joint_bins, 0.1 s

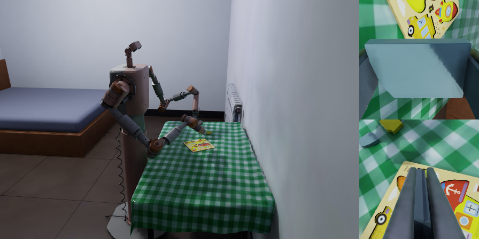R joints 143 -72 -144 -90 63 54 7, 483 15 129, 35 75 -56, 78 -57 -27, 0. L joints -103 -68 109 -112 -72 86 -37, 431 212 112, 1 -79 -62, 0 -62 79, 47. Camera 513 -1776 863, -10 93 -34, 99 10 0

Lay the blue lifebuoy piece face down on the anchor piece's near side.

132 125 128 128 121 140 139 0 126 129 134 124 136 131 121 140
